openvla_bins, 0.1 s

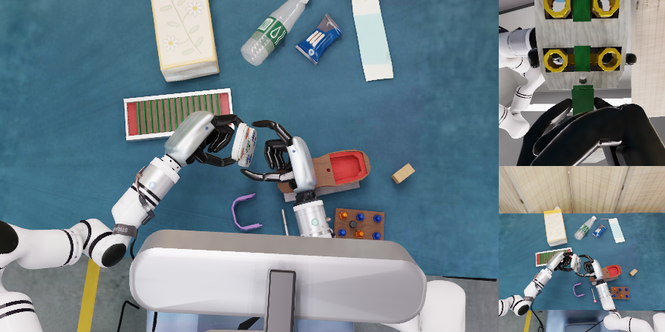R 3 -33 964, -94 -24 -23, 24 -97 2, 86, tips -30 84 132, -40 152 140, -43 79 92, -54 79 74, -68 84 61. L -11 -38 919, 97 22 -11, 22 -98 2, 21, tips 29 97 115, 53 118 134, 49 78 87, 63 78 74, 72 83 55. Camera 1117, 0 -19 -98

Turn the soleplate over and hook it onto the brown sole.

127 128 128 127 128 127 187 128 128 128 128 128 128 128 128 128 128 128 128 128 128 128 128 128 128 128 128 128 0 128 128 128 128 128 128 128 128 128 128 128 128 128 128 128
